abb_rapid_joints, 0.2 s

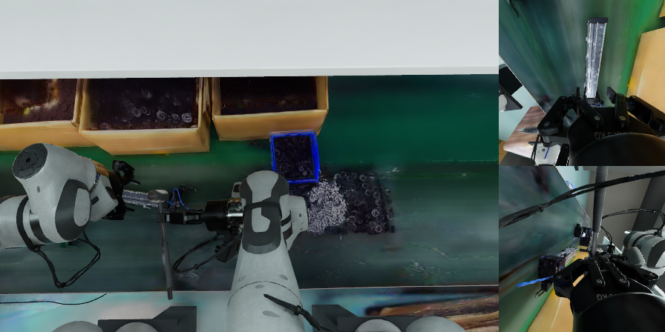R joints -88 -38 133 -138 141 95 -67, 326 224 125, -1 98 -19, -14 19 97, 11. L joints -82 -17 94 -156 8 151 105, 385 313 84, -4 -24 -97, 99 -17 0, 65. Camera 241 17 1059, 22 0 -98, -1 -100 0
T_ROB_R: MoveAbsJ [-87.7,-38.1,133.0,-137.8,140.7,95.1,-66.7], vmax, fine, tool0;
T_ROB_R: g_MoveTo 11.0;
T_ROB_L: MoveAbsJ [-81.7,-16.6,93.7,-155.5,8.4,150.9,104.5], vmax, fine, tool0;
T_ROB_L: g_MoveTo 65.3;

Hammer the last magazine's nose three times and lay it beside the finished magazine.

T_ROB_R: g_MoveTo 0.4;
T_ROB_L: MoveAbsJ [-83.5,-16.6,94.8,-155.5,8.1,151.6,104.0], vmax, fine, tool0;
T_ROB_L: g_MoveTo 64.7;
